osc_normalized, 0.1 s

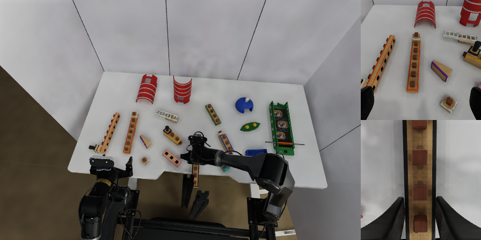R 190 -6 35, 26 -1 -97, -2 -100 1, 31. L 111 308 194, 85 -1 -52, -1 -100 1, 100. Camera -149 49 993, 49 3 -87, 7 -100 1

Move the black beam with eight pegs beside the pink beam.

[-0.003, 0.000, -0.016, 0.000, 0.000, 0.000, 1.00, 0.032, -0.036, 0.002, 0.077, 0.066, -0.120, -0.20]
